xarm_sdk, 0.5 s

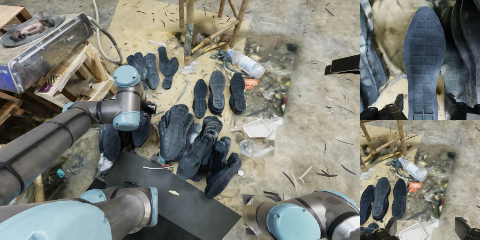R 373 -373 438, 53 0 -85, 0 -100 0, 88. L 406 234 73, 7 8 -99, 5 99 9, 67. Camera 77 11 762, 40 6 -91, 7 -100 -3
right.set_servo_cartesian([372.8, -373.3, 438.1, -180.0, -31.9, -0.2])
right.set_gripper_position(850)
left.set_servo_cartesian([406.3, 234.4, 73.2, 175.0, 4.0, 176.6])
left.set_gripper_position(653)

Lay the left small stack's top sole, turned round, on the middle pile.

left.set_servo_cartesian([439.2, 168.4, 172.5, 178.8, 1.2, 177.6])
left.set_gripper_position(656)
